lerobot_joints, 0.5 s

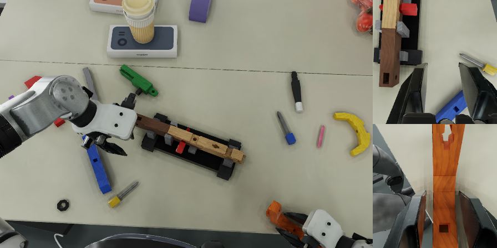R joints 23 -62 4 4 32 -17 55, 169 -205 18, 37 75 -54, 90 -44 -1, 30. L joints -83 79 -83 -4 -42 8 -66, 257 125 114, -10 -51 -85, -98 18 0, 31. Camera 62 -18 683, 41 6 -91, 14 -99 0
{"right_j1.pos": 22.7, "right_j2.pos": -62.2, "right_j3.pos": 3.6, "right_j4.pos": 4.1, "right_j5.pos": 32.0, "right_j6.pos": -16.9, "right_j7.pos": 55.0, "right_grip.pos": 37, "left_j1.pos": -83.5, "left_j2.pos": 78.9, "left_j3.pos": -83.4, "left_j4.pos": -4.1, "left_j5.pos": -41.6, "left_j6.pos": 7.7, "left_j7.pos": -66.3, "left_grip.pos": 38}

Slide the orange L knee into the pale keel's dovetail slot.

{"right_j1.pos": 20.7, "right_j2.pos": -60.4, "right_j3.pos": 5.4, "right_j4.pos": 5.5, "right_j5.pos": 30.2, "right_j6.pos": -17.0, "right_j7.pos": 54.3, "right_grip.pos": 38, "left_j1.pos": -83.5, "left_j2.pos": 78.9, "left_j3.pos": -83.4, "left_j4.pos": -4.1, "left_j5.pos": -41.6, "left_j6.pos": 7.7, "left_j7.pos": -66.3, "left_grip.pos": 37}
